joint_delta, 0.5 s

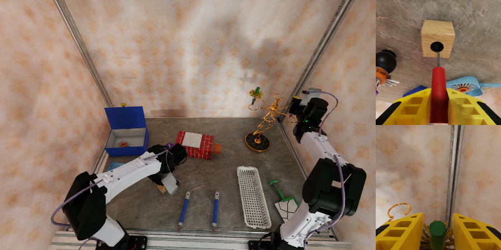R joints -18 104 85 17 0 0, 548 -480 344, 95 -30 -5, -30 -95 0, 33. L joints -36 91 69 -68 -22 90, 251 178 126, 23 29 -93, -77 63 0, 15. Camera -86 24 823, 69 3 -72, 4 -100 -1

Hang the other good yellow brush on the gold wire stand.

R499458488495498501501 L494513479531501494485
